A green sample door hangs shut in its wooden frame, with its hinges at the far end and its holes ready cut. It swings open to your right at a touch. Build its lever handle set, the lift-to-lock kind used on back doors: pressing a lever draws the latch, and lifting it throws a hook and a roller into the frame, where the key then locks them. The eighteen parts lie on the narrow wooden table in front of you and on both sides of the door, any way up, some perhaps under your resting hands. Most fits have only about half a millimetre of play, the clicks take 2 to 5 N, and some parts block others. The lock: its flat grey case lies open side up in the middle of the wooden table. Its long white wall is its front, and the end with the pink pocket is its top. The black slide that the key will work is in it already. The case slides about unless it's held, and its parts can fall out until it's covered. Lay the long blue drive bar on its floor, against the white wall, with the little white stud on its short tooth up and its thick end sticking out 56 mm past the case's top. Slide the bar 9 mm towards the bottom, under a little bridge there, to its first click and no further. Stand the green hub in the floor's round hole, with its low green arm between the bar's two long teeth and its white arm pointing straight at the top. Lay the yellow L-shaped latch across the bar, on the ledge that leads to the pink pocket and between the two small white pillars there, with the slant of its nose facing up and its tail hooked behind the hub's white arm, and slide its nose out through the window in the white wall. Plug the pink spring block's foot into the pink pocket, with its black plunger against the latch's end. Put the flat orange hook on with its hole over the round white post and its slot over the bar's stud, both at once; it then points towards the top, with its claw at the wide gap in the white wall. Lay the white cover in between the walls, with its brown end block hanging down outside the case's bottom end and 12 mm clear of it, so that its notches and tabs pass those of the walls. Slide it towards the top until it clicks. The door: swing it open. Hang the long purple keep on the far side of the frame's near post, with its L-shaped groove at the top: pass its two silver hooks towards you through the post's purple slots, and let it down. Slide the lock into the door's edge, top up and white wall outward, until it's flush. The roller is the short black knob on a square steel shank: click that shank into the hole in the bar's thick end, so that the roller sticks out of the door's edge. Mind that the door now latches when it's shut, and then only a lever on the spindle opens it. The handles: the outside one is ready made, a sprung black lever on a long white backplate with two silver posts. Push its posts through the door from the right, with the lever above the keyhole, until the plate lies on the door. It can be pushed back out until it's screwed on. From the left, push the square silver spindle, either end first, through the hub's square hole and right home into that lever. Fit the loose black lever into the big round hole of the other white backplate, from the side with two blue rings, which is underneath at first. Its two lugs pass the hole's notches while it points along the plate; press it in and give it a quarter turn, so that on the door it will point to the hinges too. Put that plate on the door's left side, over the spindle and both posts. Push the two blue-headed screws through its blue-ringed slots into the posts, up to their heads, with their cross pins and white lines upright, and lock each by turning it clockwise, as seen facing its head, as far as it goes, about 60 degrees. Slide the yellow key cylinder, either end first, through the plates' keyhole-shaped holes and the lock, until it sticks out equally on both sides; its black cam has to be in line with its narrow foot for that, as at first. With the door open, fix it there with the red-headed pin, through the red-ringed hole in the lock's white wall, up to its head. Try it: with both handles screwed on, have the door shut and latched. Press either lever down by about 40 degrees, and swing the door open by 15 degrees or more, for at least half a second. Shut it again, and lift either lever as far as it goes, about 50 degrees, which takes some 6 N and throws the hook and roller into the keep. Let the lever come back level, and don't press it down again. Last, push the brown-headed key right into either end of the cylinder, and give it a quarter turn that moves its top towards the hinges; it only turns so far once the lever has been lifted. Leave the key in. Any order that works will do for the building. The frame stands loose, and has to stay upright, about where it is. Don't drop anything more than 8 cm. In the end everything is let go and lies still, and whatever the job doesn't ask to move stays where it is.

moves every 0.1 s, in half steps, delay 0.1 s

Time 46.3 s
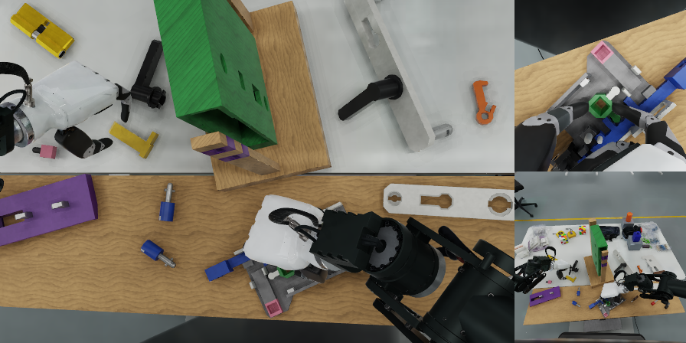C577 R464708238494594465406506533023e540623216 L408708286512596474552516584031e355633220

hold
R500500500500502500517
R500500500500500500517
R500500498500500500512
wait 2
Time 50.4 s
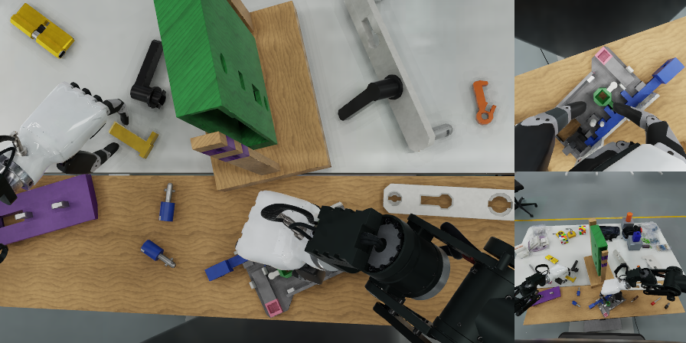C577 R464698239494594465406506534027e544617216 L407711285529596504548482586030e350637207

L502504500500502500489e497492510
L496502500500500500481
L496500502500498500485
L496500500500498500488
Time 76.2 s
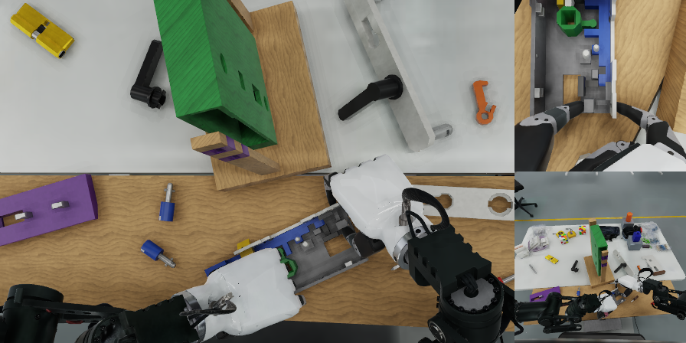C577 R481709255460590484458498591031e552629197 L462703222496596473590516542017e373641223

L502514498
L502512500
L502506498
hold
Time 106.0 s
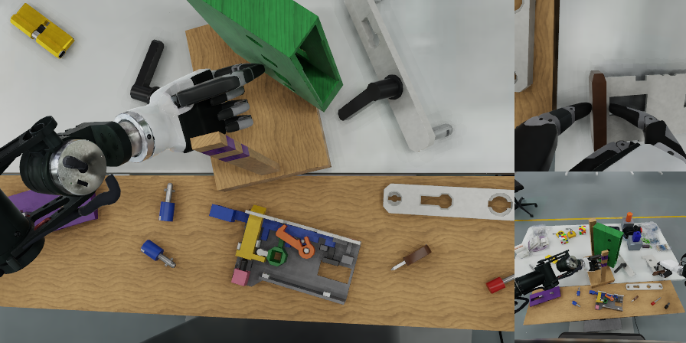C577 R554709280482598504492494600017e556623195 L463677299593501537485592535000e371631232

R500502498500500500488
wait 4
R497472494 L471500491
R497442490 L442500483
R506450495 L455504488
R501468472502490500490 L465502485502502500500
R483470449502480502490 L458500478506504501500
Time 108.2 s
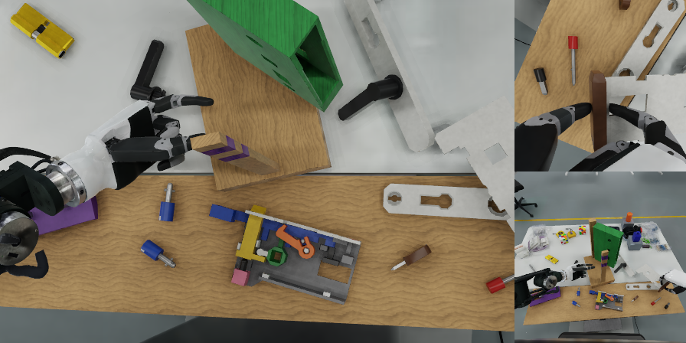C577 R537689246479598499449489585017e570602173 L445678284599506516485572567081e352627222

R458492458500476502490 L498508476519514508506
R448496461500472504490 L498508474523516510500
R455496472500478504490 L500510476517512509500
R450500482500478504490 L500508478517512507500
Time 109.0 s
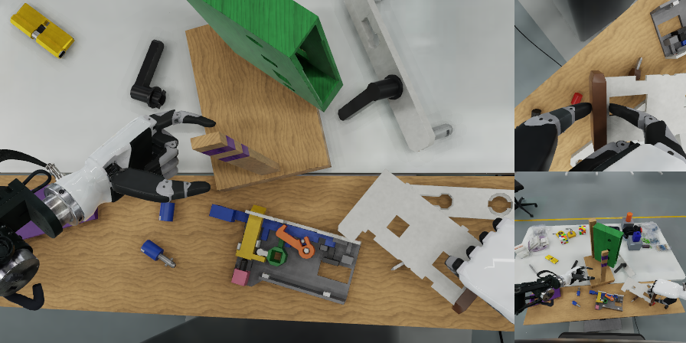C577 R517690234476597490423487563017e569605175 L445680275599516499493548587084e349626221

R434512502501476506490 L498510482519512508500e497506490
R432512506501476506490 L498512482517512509500
R430516504499474506490 L500512482521514508500
R430512506501476508490 L499512484519512508500
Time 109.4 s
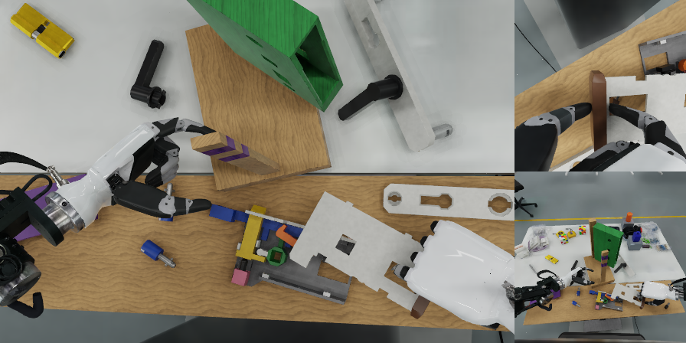C577 R504694233475596484413485547017e566612181 L445681271597522492500534594084e349626220

R430514506501476508490 L499512484519512508500
R430520502499476506490 L500514482521516510500
R438518506501480506490e471518559 L499512484519514508500
R463528507500488504490e476510548 L501512484521514510500
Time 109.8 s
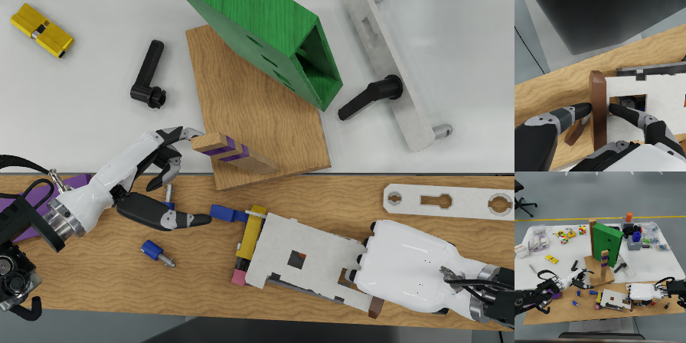C577 R491699230474594478407482533017e561619189 L446683267594530486509520598084e349626220

R486534521504496502490 L500518480527518512500
R493522509 L502518478529520511500
R494506501 L502520478529520513500
Re500484518 L502518480529520513500
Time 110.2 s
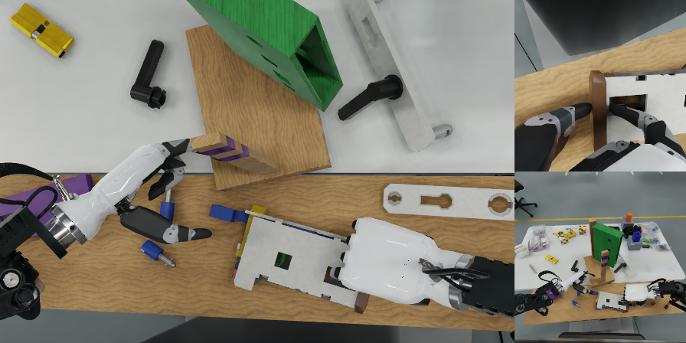C577 R489704233474594479407481531017e558621195 L446687262588543480522500598084e350626221

Re502482520 L502520480529520511500e503512492
R503492516 L502520480529520511500e503514490
R503496508 L502520480527520512500
L502520480527520514500
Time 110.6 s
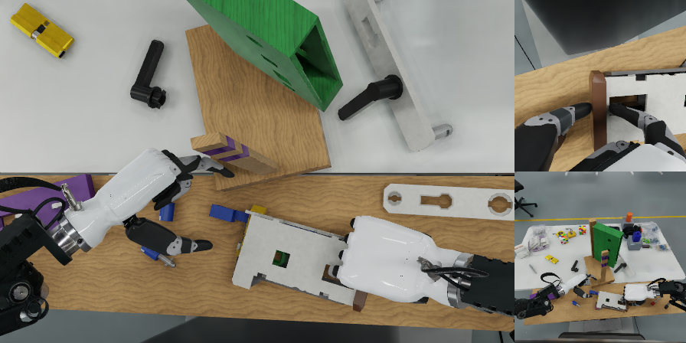C577 R489704233474594479407481531017e558620197 L447691257581555478537482591084e351628220

L502520480529520513500
R500498504e500484518 L502520482529520513500e503516488
Re500482520 L504520482529520513500e500520482
R501494512 L503520484527516512500
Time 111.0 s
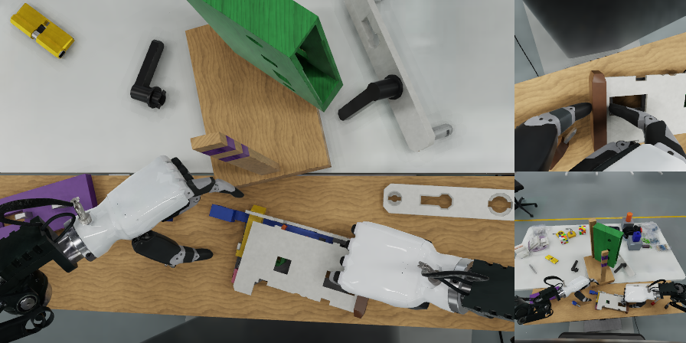C577 R489703233473594479407481531017e558619198 L448695252571568480554467578084e352629220

L505520484527518512500
R502502496 L509522489527520512500
R500502496 L512522495529520511500e513520491
L519518506517512509500e514528483
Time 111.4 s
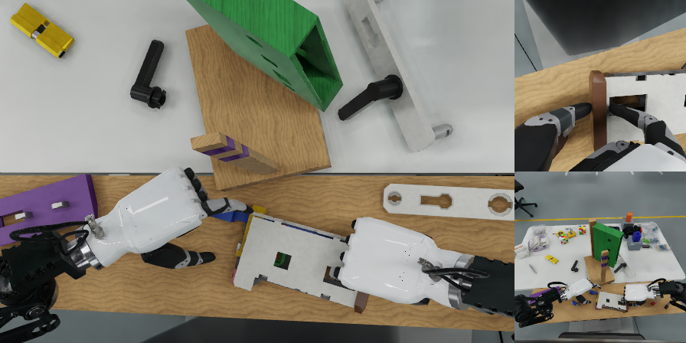C577 R489703233474594479407481531017e558618199 L450699249562577486568457559084e354632220

Re497486516 L519514514
Re497486516 L519510512
R499494510 L515510509
L513506509
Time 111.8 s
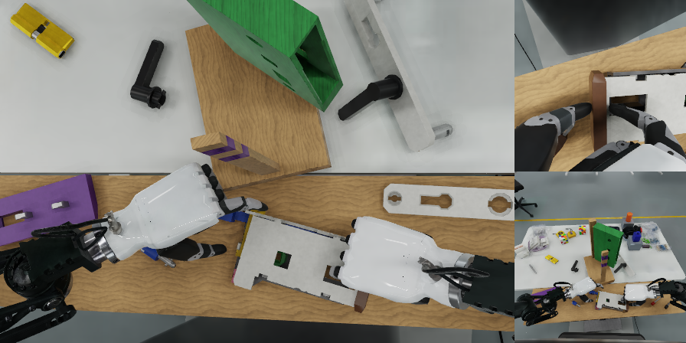C577 R489703234473594480407481531017e558616200 L453702251561578486569457559084e357636218

R501504492 L509502507502500500500e507516485
R501504494 L508504501e504518480
L508508497
Re497488514 L510508495
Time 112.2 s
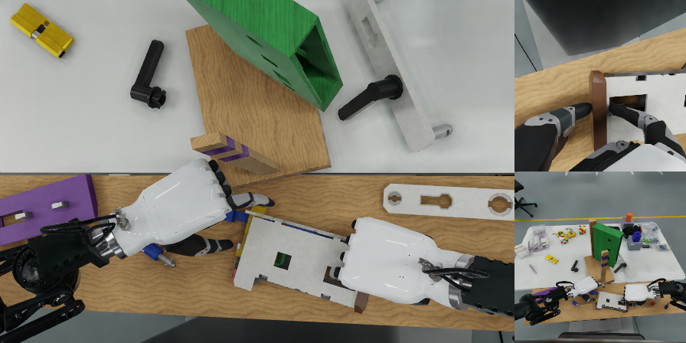C577 R489703233474594479407481531017e558616201 L455703252561578487569457558084e359638217

Re497488514 L510508497
R499496508 L506506499
Le501510488
R501504494 Le499508486
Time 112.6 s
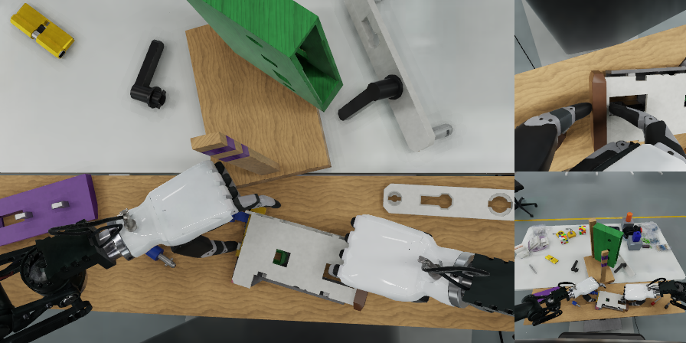C577 R489703234473594479407481531017e558615202 L456704252560579487569457558084e360639216

R502502496
hold
hold
hold
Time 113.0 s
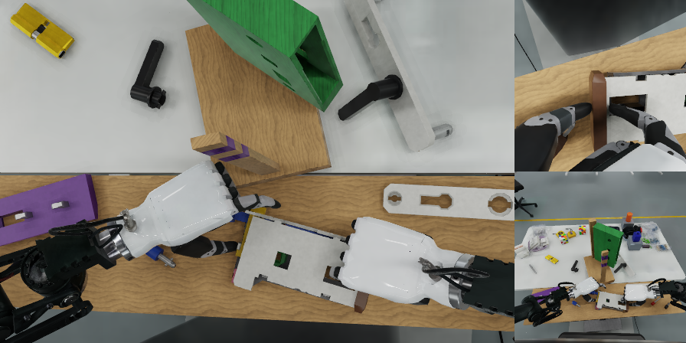C577 R489703233474594479407481531017e557615202 L456704251561578487569457558084e360640215

hold
R498504500
R498506500
R500508500
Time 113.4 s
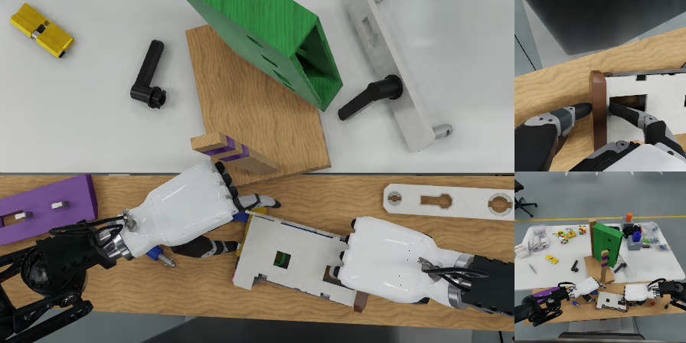C577 R489704234474594479407481531017e557615203 L456704251561578487569457558084e360640215

R502510498502498500490
R500510498
R500510498
R500508500
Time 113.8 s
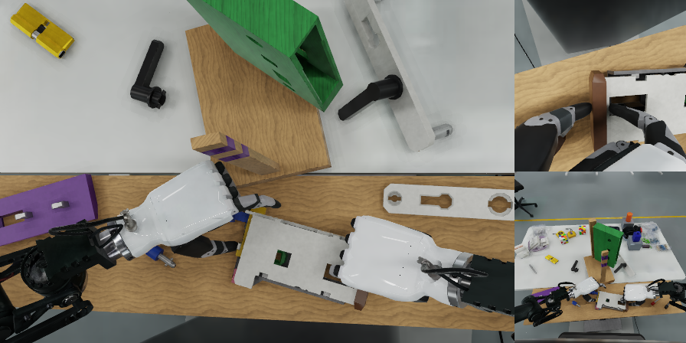C577 R489705234474594480407480530017e557616203 L456704251561578487569457558084e360640215

R502504502
R502504500502500498490
R502506500506500497490
R502506498506500497490
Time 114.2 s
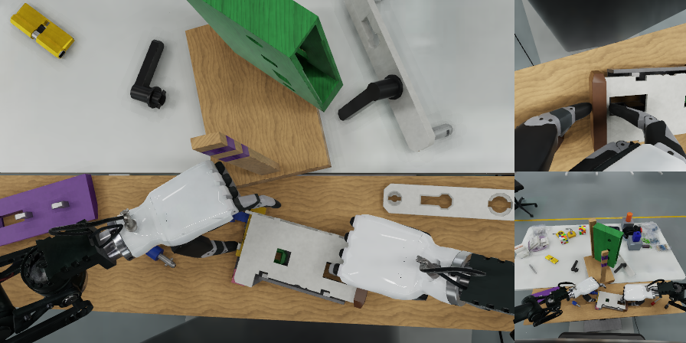C577 R489706235474595482407480530017e556616203 L456704251561578487569457558084e360640215

R501506494506502497490
R503506494506502497490
R503508494506500497490
R503508494506500497490
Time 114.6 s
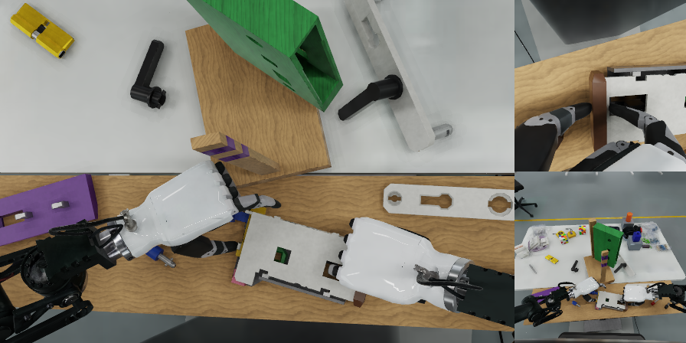C577 R489707235476596488406480529017e557616202 L456704251561578487569457558084e360640215

R503510494
R500500500
R500500500500500500490
hold
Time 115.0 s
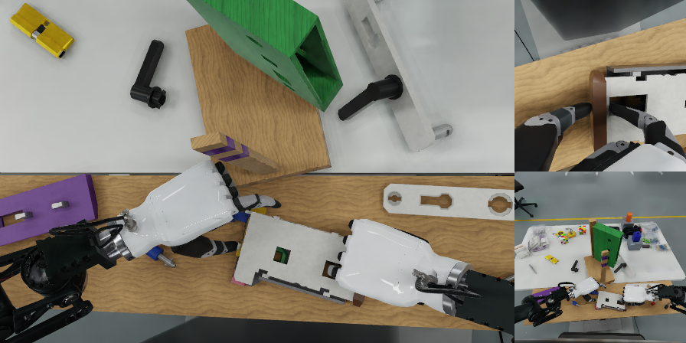C577 R488707235476596489406479529017e557616202 L456704251561578487569457558084e360640215

hold
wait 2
R502500500
R502498500500500498490
R502496498
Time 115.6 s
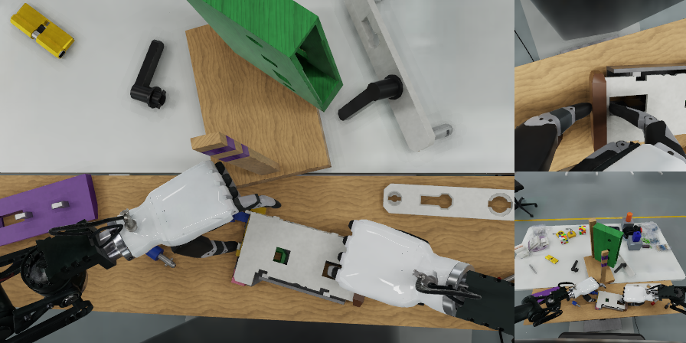C577 R489707235476596490406480529017e557616201 L456704251561578487569457558084e360640215

R502496498498500498490
R502496500498500496490
R500494500
R500496498
